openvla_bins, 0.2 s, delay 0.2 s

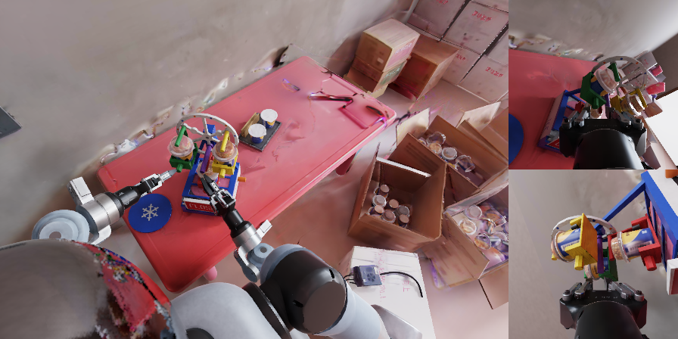R -147 28 798, -59 -81 6, -49 42 76, 23. L -241 11 770, 51 -40 76, 70 -31 -64, 32. Camera 883, 0 -55 -83

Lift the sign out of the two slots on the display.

128 127 127 129 128 127 74 128 128 128 128 128 128 78
